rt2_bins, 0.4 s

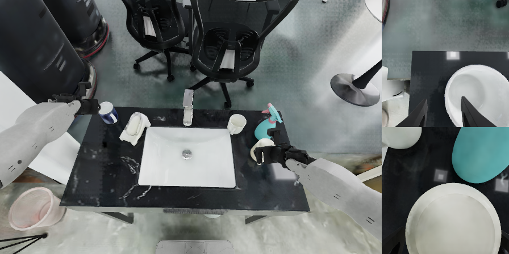R 510 -283 66, 56 10 -82, 17 -99 0, 88. L 703 491 105, 57 -1 -82, -1 -100 1, 36. Base. Head 0 58. Camera 158 59 814, 53 -2 -85, 0 -100 2

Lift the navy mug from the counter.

0 116 127 152 130 126 128 1 140 127 114 127 128 128 148 128 128 128 128 128
